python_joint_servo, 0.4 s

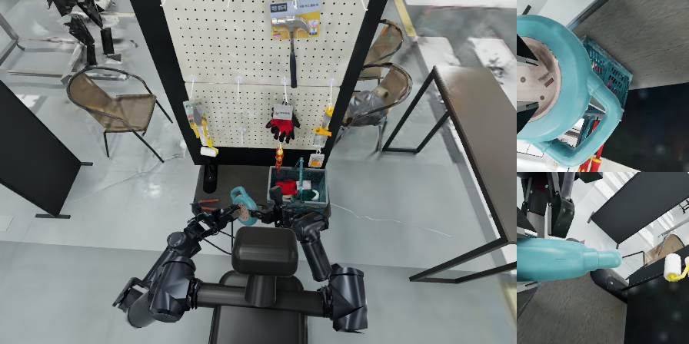R joints -5 -7 21 -118 -32 70 8, 408 48 237, 41 73 -55, 62 -66 -42, 43. L joints 13 36 -11 -106 132 25 22, 408 129 210, 60 -69 -40, 44 -13 89, 36. Camera -101 -5 1374, 53 3 -85, 6 -100 0
right.servo_j([-0.093, -0.124, 0.361, -2.067, -0.562, 1.224, 0.142])
right.gripper.move(0.043)
left.servo_j([0.233, 0.634, -0.190, -1.850, 2.311, 0.444, 0.389])
left.gripper.move(0.036)

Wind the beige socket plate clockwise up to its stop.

right.gripper.move(0.000)
left.servo_j([0.318, 0.439, -0.106, -1.882, 2.715, 0.185, 0.644])
